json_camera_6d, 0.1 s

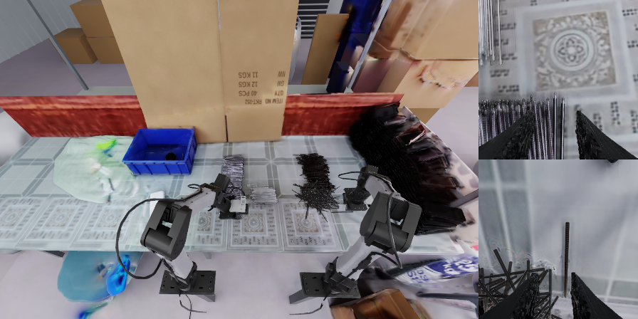R 507 219 891, 7 57 82, -1 82 -58, 31. L -7 254 883, 54 55 64, -12 80 -59, 39. Camera 877, -2 -65 -76
{"right": {"position": [0.507, 0.219, 0.891], "rotation": [0.998, -0.029, -0.060, -0.010, 0.818, -0.575], "gripper": 0.031}, "left": {"position": [-0.007, 0.254, 0.883], "rotation": [0.834, -0.241, -0.496, -0.117, 0.802, -0.586], "gripper": 0.039}}

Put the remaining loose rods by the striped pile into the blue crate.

{"right": {"position": [0.508, 0.236, 0.906], "rotation": [0.999, -0.020, -0.033, -0.004, 0.785, -0.620], "gripper": 0.032}, "left": {"position": [-0.009, 0.268, 0.893], "rotation": [0.846, -0.256, -0.468, -0.119, 0.764, -0.634], "gripper": 0.040}}
